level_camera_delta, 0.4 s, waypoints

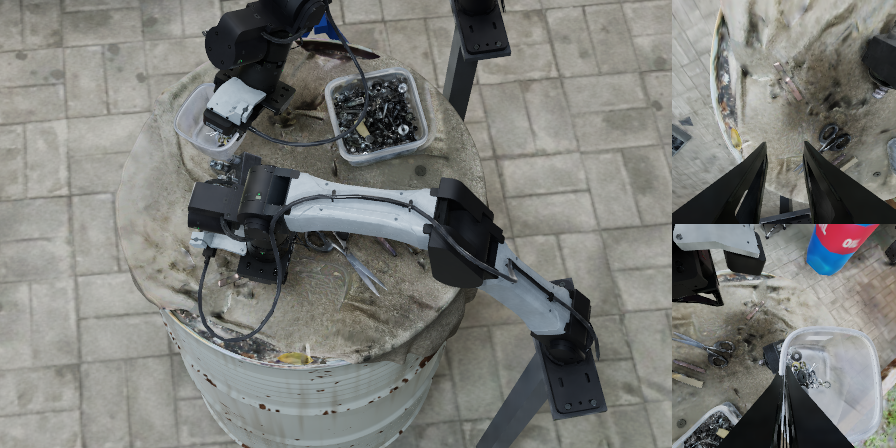R -139 1344 705, -32 85 -42, -88 -11 46, 3. L -96 1429 531, -4 100 1, 21 0 98, 39. Camera 1533, 0 92 38, 100 0 0

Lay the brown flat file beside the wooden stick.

R502484514498497504497 L470518524499503498501
